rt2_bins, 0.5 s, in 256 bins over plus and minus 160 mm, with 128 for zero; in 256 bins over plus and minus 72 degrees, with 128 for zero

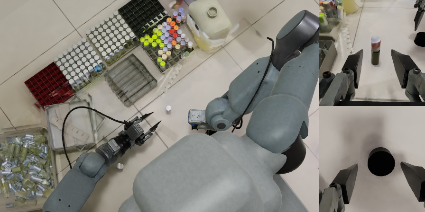R 126 -229 39, 0 1 -100, 76 -65 0, 61. L 259 -83 105, 6 -91 -40, -100 -7 0, 39. Camera 88 26 1659, 13 -9 -99, -60 -80 0

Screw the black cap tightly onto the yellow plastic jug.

0 128 128 121 128 128 128 106 128 128 128 128 128 128 154
